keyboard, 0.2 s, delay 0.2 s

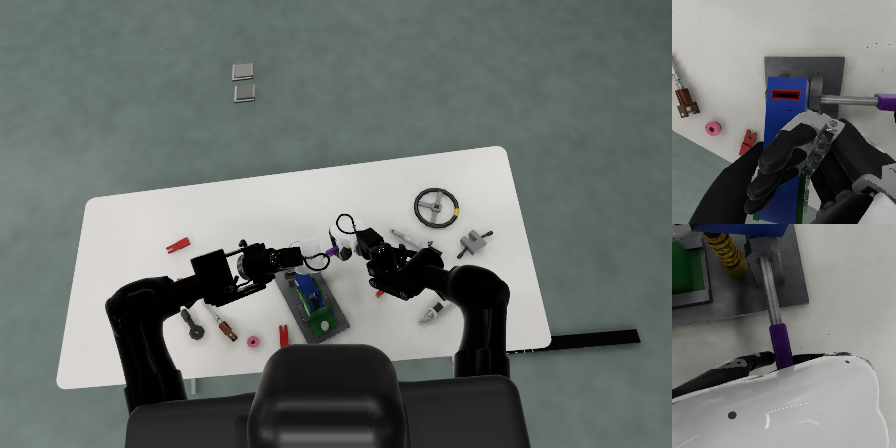R -21 1157 449, -45 88 -15, -32 0 95, 13, tips -36 129 218, -31 159 204, -40 120 159, -60 125 150, -80 130 142. L -106 1097 360, -19 97 -17, 85 25 46, 36, tips 36 118 224, 31 171 207, 41 123 159, 61 128 151, 82 135 145. Camera 1224, -1 91 41, 100 2 0

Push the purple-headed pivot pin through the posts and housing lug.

R> a1 x13 L> x36
